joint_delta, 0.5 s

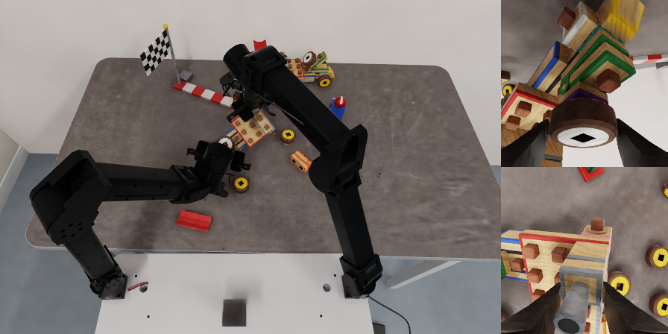R joints 36 128 133 -75 14 -4, 438 -51 188, 39 -1 -92, 55 -80 24, 32. L joints -50 99 48 20 -35 169, 362 32 122, 88 -16 -45, 24 96 13, 51. Camera -142 -32 836, 52 -1 -86, 0 -100 1

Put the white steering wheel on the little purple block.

R505494505487466498468 L505513496493500498459
